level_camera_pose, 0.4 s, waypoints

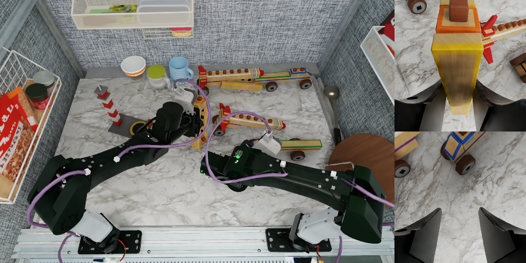R 149 712 328, 43 61 67, 74 18 -64, 53. L -15 694 484, 50 39 77, 86 -18 -47, 32. Camera 859, -2 84 54, 100 2 0
R537678332543561567574518436053 L496673371550539577586482453032

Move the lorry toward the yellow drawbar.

R556678337553575539550510414053 L503670369549513586578450463000
